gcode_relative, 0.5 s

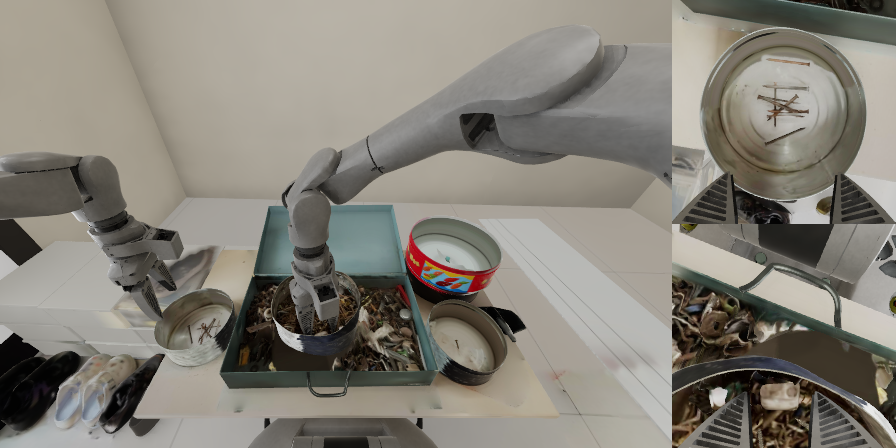R 366 58 122, -11 -4 -99, -37 93 0, 47. L 419 445 162, 0 0 -100, -99 -17 0, 77. Base. Camera 45 24 682, 80 0 -60, 0 -100 0

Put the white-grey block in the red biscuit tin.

T1 G91 G1 X-0.5 Y-0.8 Z-5.0 A0.0 B0.1 C0.1 S48.7
T2 G91 G1 X0.0 Y0.0 Z0.0 A0.0 B0.0 C0.0 S77.8
